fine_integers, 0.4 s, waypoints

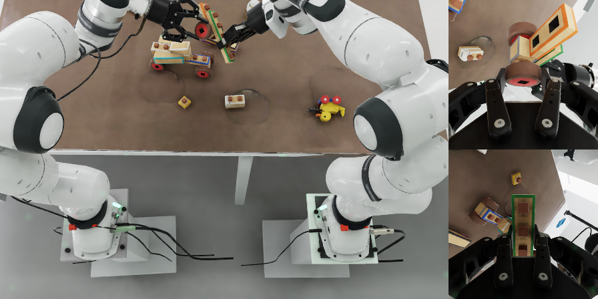R 432 -12 201, -16 75 -64, -55 47 69, 32. L 457 54 238, -7 -84 -53, 50 -49 71, 51. Camera -275 -21 1153, 36 0 -93, 1 -100 0
43168,-1228,20132,-8926,26015,12832,3203,45737,5396,23754,20923,5149,-3812,5109

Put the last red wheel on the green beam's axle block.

43138,-1195,20129,-8927,26021,12835,42,45940,5194,23613,20969,5141,-3820,1094
